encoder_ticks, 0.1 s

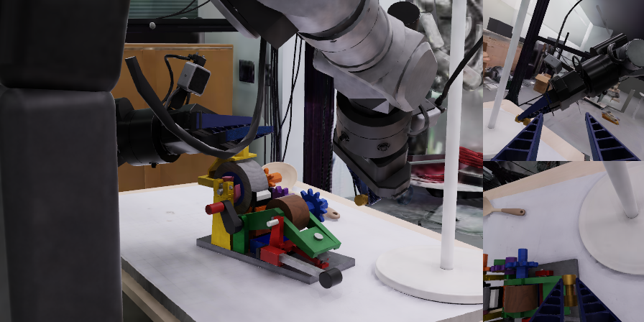R joints -10 -56 36 -106 -66 27 -71, 355 -150 132, 50 57 -66, 21 -81 -54, 15. L joints 11 21 -40 -87 -20 -46 48, 232 -53 229, 55 -81 22, -81 -45 37, 47. Camera -261 -909 385, 47 86 -21, 88 -48 0
1931,1411,2457,838,1292,2358,1235,15,2176,2288,1592,1055,1821,1529,2594,47

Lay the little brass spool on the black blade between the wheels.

1930,1391,2461,830,1224,2349,1211,0,2175,2289,1592,1055,1821,1529,2595,48
